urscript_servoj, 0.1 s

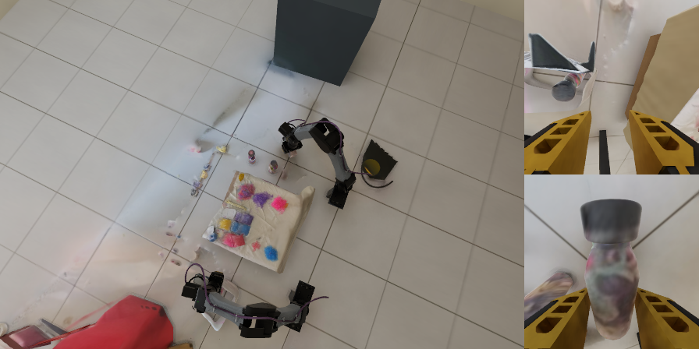R joints -23 131 68 -24 2 22, 337 -455 -116, 3 -5 -100, -70 -71 1, 49. L joints 11 125 93 -59 9 1, 402 363 15, 1 -17 -99, 18 -97 17, 43. Camera 292 104 1285, 10 -24 -97, -92 -40 1
servoj([-0.3967, 2.2921, 1.1830, -0.4196, 0.0310, 0.3880]) # right
rq_move(121) # right
servoj([0.1955, 2.1895, 1.6265, -1.0358, 0.1654, 0.0157]) # left
rq_move(137) # left

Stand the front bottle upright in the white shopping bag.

servoj([-0.3200, 2.1518, 1.1178, -0.4481, 0.1010, 0.3271]) # right
rq_move(235) # right
servoj([0.1408, 2.1315, 1.6883, -1.1683, 0.2538, -0.0730]) # left
rq_move(136) # left
